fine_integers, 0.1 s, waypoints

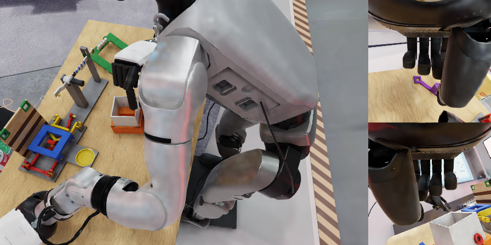R 122 17 316, -12 76 -64, 37 63 69, 24, tips 6 96 210, -10 165 199, -14 79 131, -32 79 122, -51 87 115. L 329 296 222, 53 -58 -62, -72 -69 2, 41, tips -55 -89 194, -71 -179 185, -50 -79 119, -66 -78 108, -83 -83 96. Camera -54 359 879, 8 -48 -87, -99 -17 0
12198,1734,31558,-4246,-25925,-11778,2432,563,9603,20988,-974,16544,19924,-1431,7865,13098,-3170,7937,12176,-5145,8710,11520,32856,29612,22227,23447,-9925,11183,4096,-5532,-8883,19352,-7094,-17867,18498,-4971,-7922,11911,-6557,-7847,10801,-8328,-8327,9577

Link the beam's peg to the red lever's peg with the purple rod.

12214,1722,31570,-4264,-25872,-11790,2900,561,9641,20994,-973,16509,19922,-1430,7864,13095,-3169,7937,12173,-5145,8710,11519,32749,30255,22163,23670,-10187,11089,4804,-5538,-8908,19358,-7089,-17729,18509,-4967,-7920,11903,-6555,-7846,10798,-8326,-8327,9576
